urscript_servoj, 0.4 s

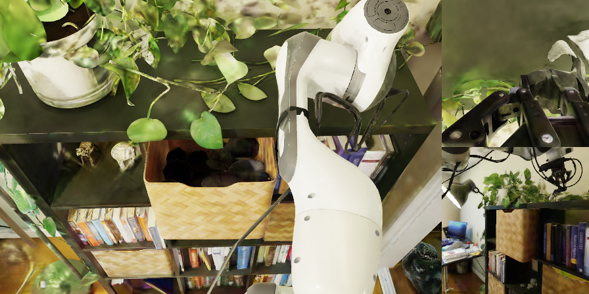R joints 1 9 -20 -74 13 116 -17, 702 -182 466, 55 -3 -84, 6 100 0, 28. Camera 41 106 1076, 60 -4 -80, -7 -100 0
servoj([0.0155, 0.1589, -0.3539, -1.2924, 0.2198, 2.0236, -0.3010])
rq_move(173)

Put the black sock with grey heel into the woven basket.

servoj([0.0165, 0.1519, -0.3513, -1.2727, 0.1972, 1.9899, -0.2851])
rq_move(255)
